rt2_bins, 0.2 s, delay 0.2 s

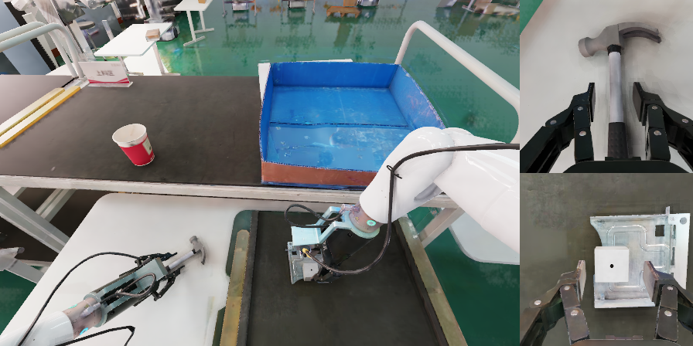R 475 -145 85, 1 26 -97, 100 -3 1, 59. L 523 252 24, 68 -37 -64, -72 -54 -45, 39. Camera 242 -20 696, 69 2 -72, -1 -100 -3

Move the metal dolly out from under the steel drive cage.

0 128 128 124 128 128 128 98 128 128 128 128 128 128 148
